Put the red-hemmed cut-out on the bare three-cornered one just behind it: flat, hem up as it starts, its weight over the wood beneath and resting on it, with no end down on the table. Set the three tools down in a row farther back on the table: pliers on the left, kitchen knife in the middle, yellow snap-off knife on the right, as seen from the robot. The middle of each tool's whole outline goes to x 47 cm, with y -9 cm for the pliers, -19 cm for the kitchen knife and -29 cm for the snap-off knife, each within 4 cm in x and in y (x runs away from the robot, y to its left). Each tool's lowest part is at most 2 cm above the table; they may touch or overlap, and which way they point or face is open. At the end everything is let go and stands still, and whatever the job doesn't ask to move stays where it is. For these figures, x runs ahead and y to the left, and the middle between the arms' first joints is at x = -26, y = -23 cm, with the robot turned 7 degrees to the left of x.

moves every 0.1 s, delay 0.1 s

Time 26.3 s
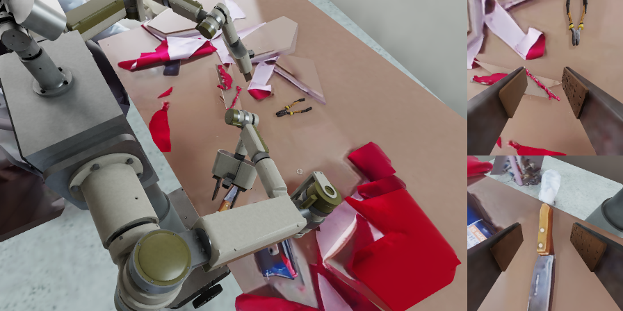C560 R492730334469571437410501544060 L514696458528595513541500409045

R499506499
R500510499
R500513499
R499513500
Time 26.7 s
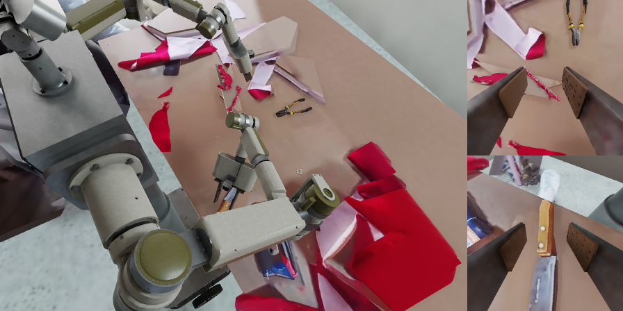C560 R493734333469571437411501545054 L514696458528595513541500409045

R499514500
R500510500
R499506500
R499505500
